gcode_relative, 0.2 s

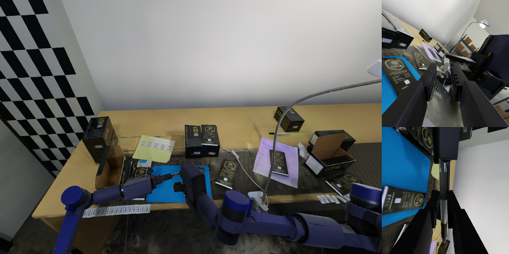R 534 31 208, 82 40 -41, 40 13 91, 9. L 526 85 203, 34 -94 0, -67 -24 70, 18. Base. Camera 170 0 744, 77 0 -64, 1 -100 1

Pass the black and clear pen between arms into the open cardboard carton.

T1 G91 G1 X0.5 Y-1.1 Z-0.8 A-0.3 B0.0 C0.0 S0.0
T2 G91 G1 X-1.1 Y-2.3 Z1.1 A0.0 B-0.1 C-0.2 S0.0
